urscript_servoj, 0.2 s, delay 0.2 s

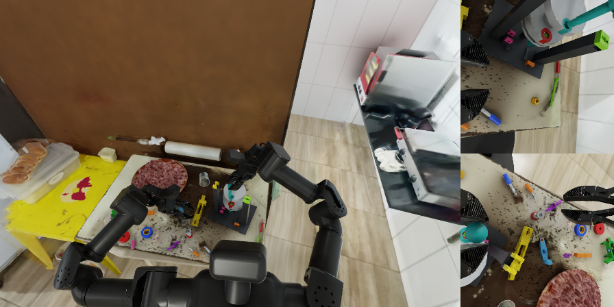R joints -93 -26 67 -92 -25 57 81, 477 30 341, -11 51 -85, 98 21 0, 26. L joints -16 74 -2 -127 31 36 -76, 371 220 254, 4 -66 -75, -100 2 -7, 28. Camera -121 26 1207, 68 1 -73, 4 -100 2
servoj([-1.6273, -0.4452, 1.1686, -1.6098, -0.4286, 0.9913, 1.4173]) # right
rq_move(192) # right
servoj([-0.2782, 1.2854, -0.0407, -2.2184, 0.5323, 0.6285, -1.3210]) # left
rq_move(187) # left

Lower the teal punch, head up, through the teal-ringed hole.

servoj([-1.6523, -0.4413, 1.1978, -1.5788, -0.4098, 0.9785, 1.4438]) # right
rq_move(255) # right
rq_move(185) # left
